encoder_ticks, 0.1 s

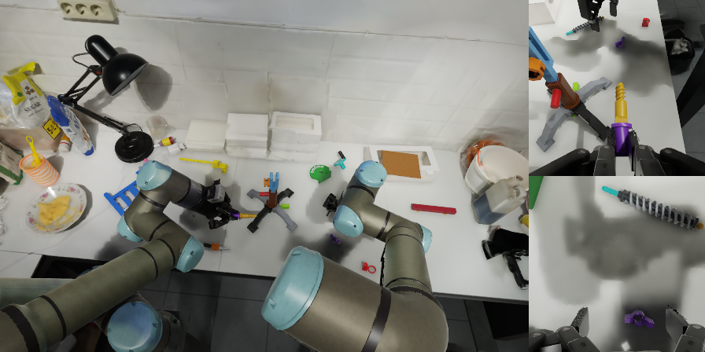R joints 65 -98 136 -130 -86 -171, 386 -283 90, 5 4 -100, -55 -83 -6, 80. L joints 56 -109 142 -151 -115 -129, 334 69 186, 10 -58 -81, -99 -2 -11, 15. Camera -96 -38 1053, 56 2 -83, 6 -100 2
2783,932,3595,567,1065,97,80,2687,812,3669,328,744,585,15

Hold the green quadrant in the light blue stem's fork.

2790,988,3556,532,1091,-48,79,2687,812,3669,328,744,585,0
